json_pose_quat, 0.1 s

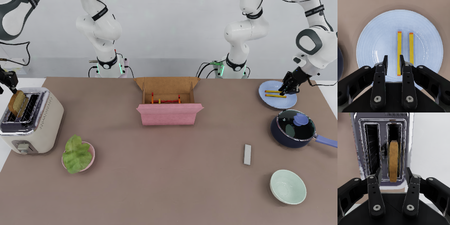R 501 -654 262, 1 -3 -100, 4 -100 3, 48. L 313 573 65, -3 -26 -97, -100 9 0, 26. Camera 1052 -32 900, -58 1 -81, 0 100 2
{"right": {"position": [0.501, -0.654, 0.262], "rotation": [0.013, 1.000, 0.023, 0.005], "gripper": 0.048}, "left": {"position": [0.313, 0.573, 0.065], "rotation": [0.098, 0.668, -0.732, 0.087], "gripper": 0.026}}

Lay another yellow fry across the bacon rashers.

{"right": {"position": [0.500, -0.654, 0.262]}, "left": {"position": [0.302, 0.570, 0.064], "rotation": [0.091, 0.671, -0.731, 0.083]}}
